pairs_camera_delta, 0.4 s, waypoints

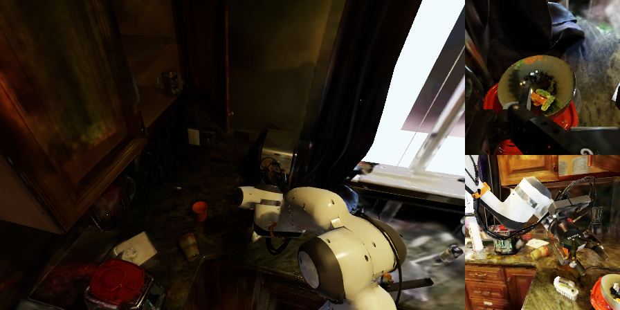R 270 214 1108, 73 17 66, 43 63 -64, 88. Camera 1062, 0 -79 -62

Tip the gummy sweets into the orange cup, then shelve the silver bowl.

position x=+4 y=-6 z=+0 rotation rx=+0.9 ry=-0.4 rz=-0.8
